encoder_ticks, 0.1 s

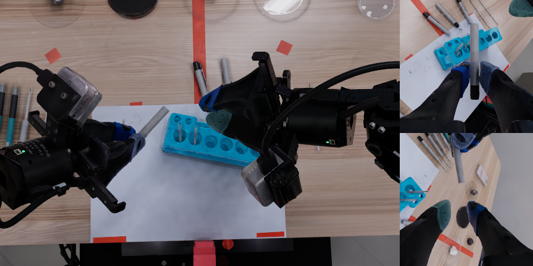R joints 31 51 -60 101 -31 23 27, 248 -6 202, 17 88 -45, 53 31 79, 17. L joints 13 -34 2 116 -62 -21 64, 222 78 184, 30 -71 -64, -63 -65 42, 9. Camera 157 8 698, 13 -1 -99, -3 -100 0
2396,2627,1360,3198,1696,2312,2357,17,2198,1663,2068,3371,1343,1810,2779,9

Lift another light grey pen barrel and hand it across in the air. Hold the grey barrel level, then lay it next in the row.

2329,2636,1376,3186,1768,2277,2330,17,2198,1664,2068,3371,1343,1810,2779,0
